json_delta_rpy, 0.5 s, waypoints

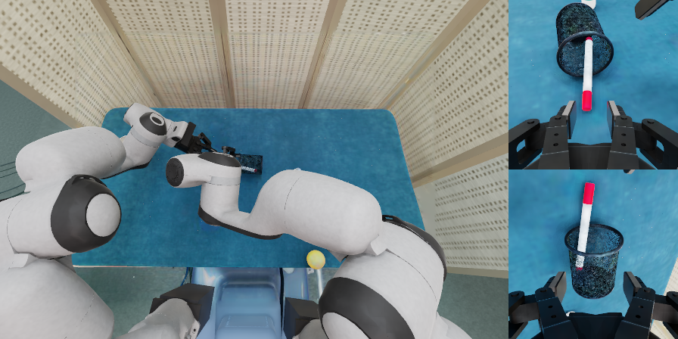R 550 112 134, 44 -32 -84, 89 7 45, 58. L 599 223 75, -11 -75 -65, -99 13 2, 32. Camera 249 7 894, 36 4 -93, 13 -99 1

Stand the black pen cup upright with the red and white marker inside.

{"right": {"position": {"x": -0.1, "y": -0.7, "z": -1.9}, "rotation": {"roll": 0.8, "pitch": -0.2, "yaw": 0.0}}, "left": {"position": {"x": 7.3, "y": -1.2, "z": -0.9}, "rotation": {"roll": -0.7, "pitch": -0.6, "yaw": 0.0}}}
